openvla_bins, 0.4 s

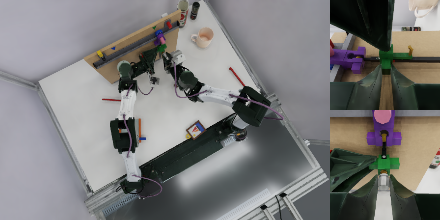R 0 -264 800, -49 -87 6, 87 -49 7, 18. L -43 -285 813, 87 -48 6, -1 11 99, 14. Camera 958, 1 -12 -99

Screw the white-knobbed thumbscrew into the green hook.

127 129 128 151 171 121 0 127 128 128 128 128 128 0
